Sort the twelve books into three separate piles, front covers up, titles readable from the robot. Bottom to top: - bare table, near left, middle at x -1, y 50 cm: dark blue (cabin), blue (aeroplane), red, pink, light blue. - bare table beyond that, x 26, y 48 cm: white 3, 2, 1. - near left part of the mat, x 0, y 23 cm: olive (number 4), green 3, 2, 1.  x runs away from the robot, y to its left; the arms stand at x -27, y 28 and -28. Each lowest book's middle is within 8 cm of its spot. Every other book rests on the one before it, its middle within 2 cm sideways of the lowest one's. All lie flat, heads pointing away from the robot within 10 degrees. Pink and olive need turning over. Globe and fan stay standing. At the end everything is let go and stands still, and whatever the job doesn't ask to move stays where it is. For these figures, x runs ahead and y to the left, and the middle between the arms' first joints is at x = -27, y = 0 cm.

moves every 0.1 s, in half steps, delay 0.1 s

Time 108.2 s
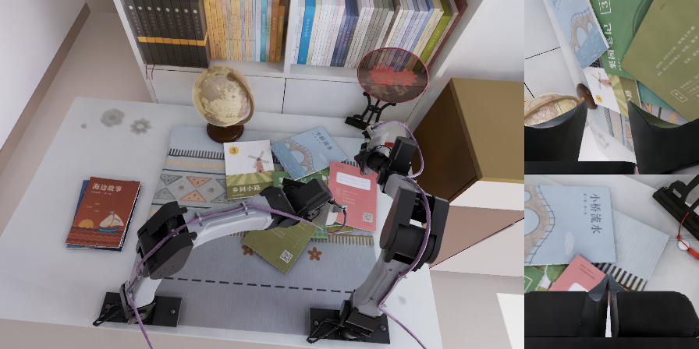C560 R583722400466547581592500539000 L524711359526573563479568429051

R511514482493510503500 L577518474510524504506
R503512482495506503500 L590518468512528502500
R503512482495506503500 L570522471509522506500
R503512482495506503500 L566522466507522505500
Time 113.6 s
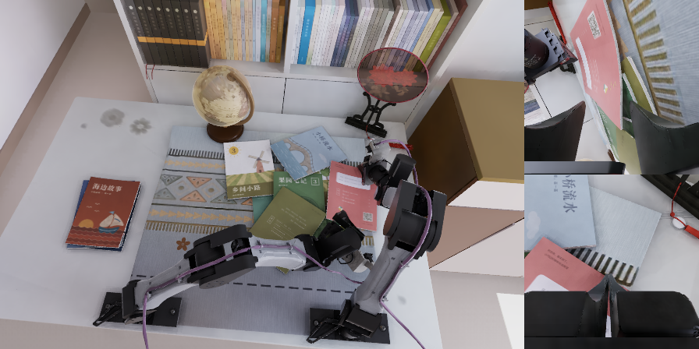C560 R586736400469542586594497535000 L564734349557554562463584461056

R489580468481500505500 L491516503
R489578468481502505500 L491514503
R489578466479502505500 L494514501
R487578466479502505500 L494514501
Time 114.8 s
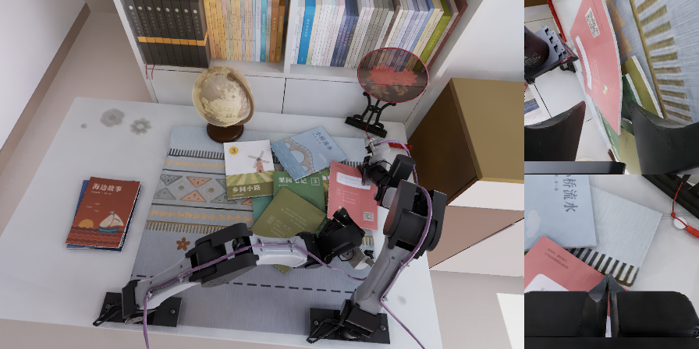C560 R586736400469541586593497536000 L565734352556554563463584461056

R486578459479502505500 L524496524503502494500
R486578459479502505500 L516486511508504489500
R486578459479502507500 L512478504513502482493
R486578459477502506500 L504472501518500479492
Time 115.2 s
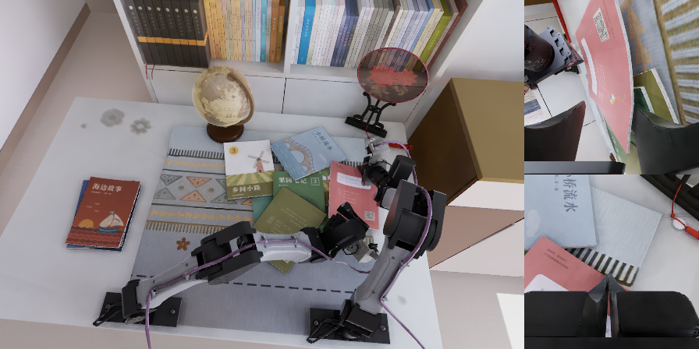C560 R586736400469540586593496536000 L568734356559549565468587463054

R486578459477502506500 L500466500520488479479
R486578461477502506500 L498458500522474477483
R486576461479502507500 L498454502524462478474
R486576461479502507500 L501448496526456476482
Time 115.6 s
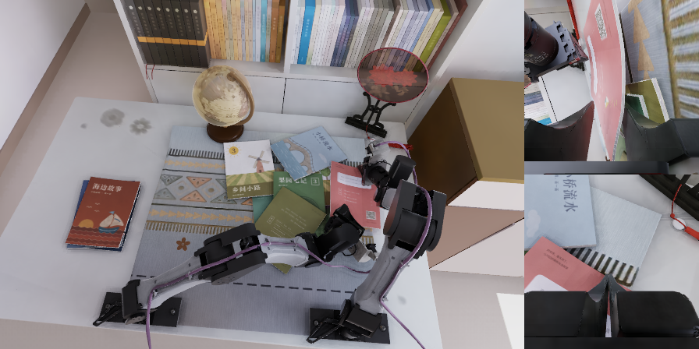C560 R586736400469540586593496536000 L567737358557539573478592468026

R486572461477502506500 L505444495523466473474
R486566461477502506500 L505444493516478474482
R487548466477502506500 L502458488507486481488
R487532467477502506500 L496480485498488486493
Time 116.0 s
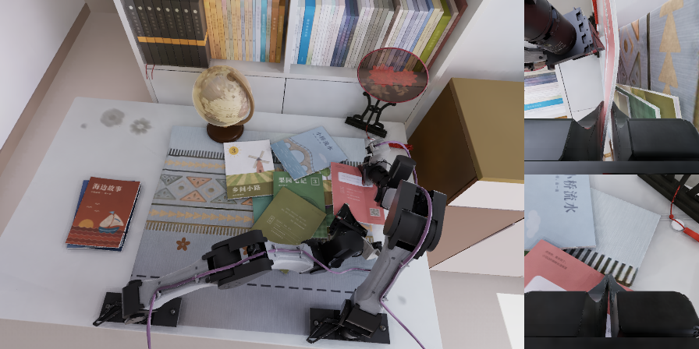C560 R587735400469541586593496536000 L569731359552526581486597478006

R488502472479502507520 L496474485497488483494
R489474478483500505520 L496466485495488479495
R488466486489500504515 L496464485495488479496
R488450496498498502514 L494452485495488479496
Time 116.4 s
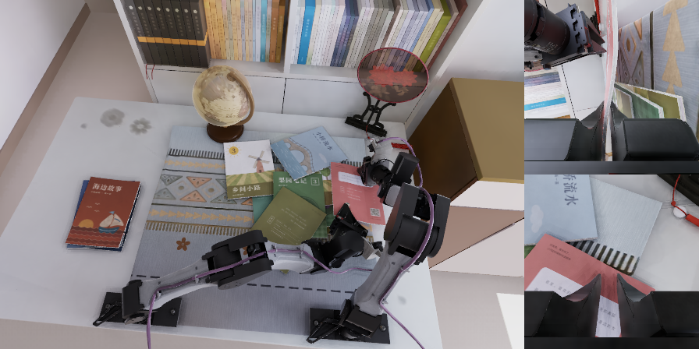C560 R587734396470550581594502533019 L569730359552526582485597479005

R493430505502498500513 L495440483495488479496
R496408510506498499520 L495428483495488479496
R501388520513498496513 L495416483495488479496
R502398527517498495508 L495418481496490477496
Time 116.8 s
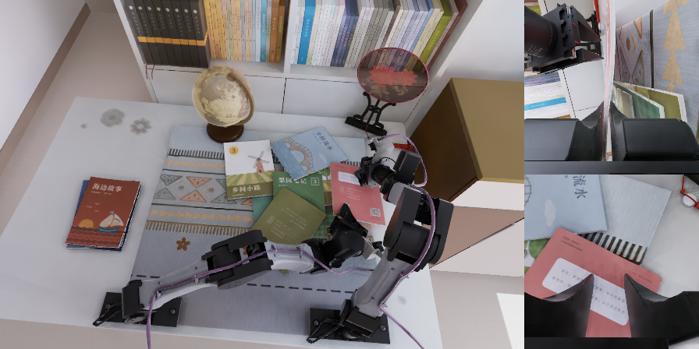C560 R586727393469553579594506533045 L569730359551527582484596478005

R502398527517498495513 L494404477498490477496
R499402518513498496513 L491388470499490480496
R499392518511498498520 L489374466501492482496
R500376522515498496513 L488362464503492482496
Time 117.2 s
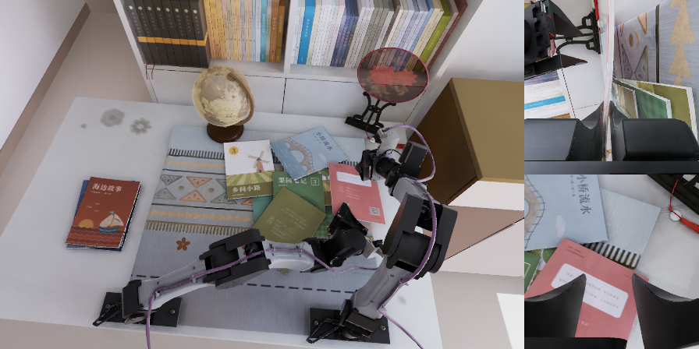C560 R586719393469554578594507533063 L567727358549529582484596475004

R500396522517498495507 L493370466505494481496
R499424518515498494500 L501376468506496479496
R498452514511498498500 L505382472508496477496
R496462512509498497500 L507382473508498477496
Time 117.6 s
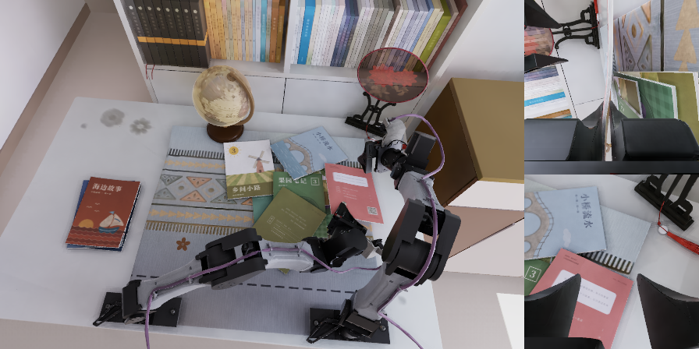C560 R586711395469552580594505533070 L565726357547531582483595474004

R498462514511498498500 L506382475508498477496
R498462514511498498500 L508382475508498477496
R496464512509498497500 L509384479508498477496
R496470510508498499500 L508398487505498481496
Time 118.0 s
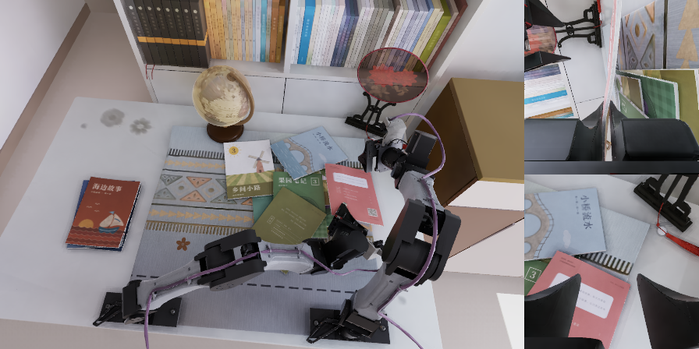C560 R587709396470551581594503533070 L566721355548529583486596475004

R495480505 L503422496505498485496
R496494501 L500452502502498490496
R496500501 L499480504
hold
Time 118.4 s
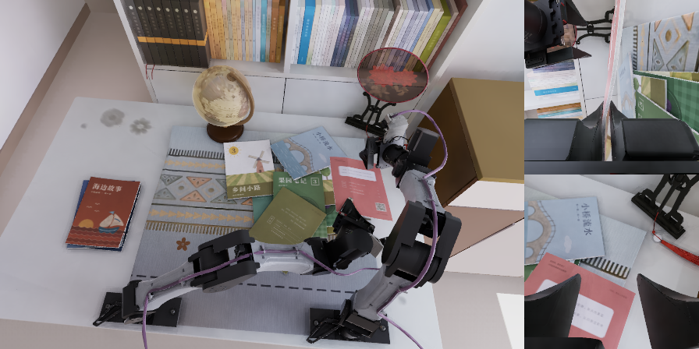C560 R586706396470549582594502534070 L566711354549523584493597477004

L502504502
L504502501
L504502501
L504502501
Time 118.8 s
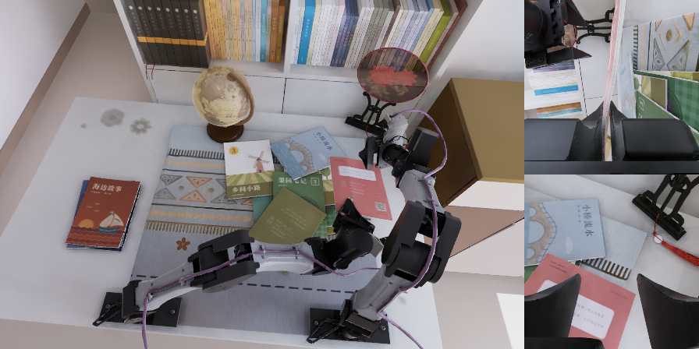C560 R586706396469548582594502534070 L566711354549524584492597477004

L504500499
L504500499
L504500501
L504500501
L504500499
L504500499
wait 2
